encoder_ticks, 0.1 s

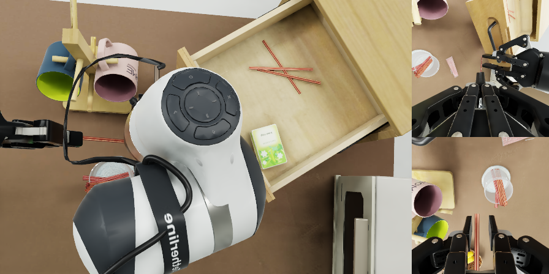R joints 17 20 4 -71 12 93 108, 604 -88 331, -2 21 -98, -100 -6 1, 23. L joints -9 13 -17 -83 -40 110 -14, 601 2 393, 3 -71 -70, 5 -70 71, 2. Camera 553 -140 1010, 10 -8 -99, 5 -99 9
2242,2278,2091,1238,2184,3111,3279,23,1947,2198,1859,1101,1589,3298,1887,2

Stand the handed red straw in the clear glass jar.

2243,2271,2092,1229,2182,3117,3274,23,1944,2196,1858,1099,1589,3302,1888,0
